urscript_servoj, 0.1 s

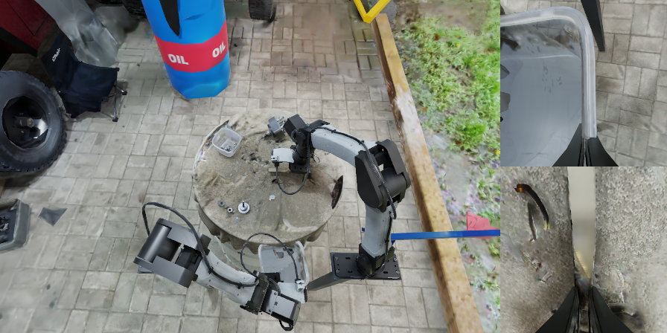R joints 31 116 84 -54 -5 -57, 329 -97 31, 1 10 -99, 100 -3 1, 11. L joints -111 105 51 -19 -21 -21, -66 -37 -13, 23 -38 -89, -97 -11 -21, 2. Camera -136 48 891, 48 2 -88, 3 -100 -1
servoj([0.5326, 2.0294, 1.4575, -0.9357, -0.0846, -0.9975]) # right
rq_move(227) # right
servoj([-1.9310, 1.8312, 0.8837, -0.3249, -0.3610, -0.3693]) # left
rq_move(249) # left

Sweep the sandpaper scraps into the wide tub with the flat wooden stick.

servoj([0.5317, 2.0390, 1.4620, -0.9343, -0.0897, -1.0001]) # right
rq_move(255) # right
rq_move(255) # left
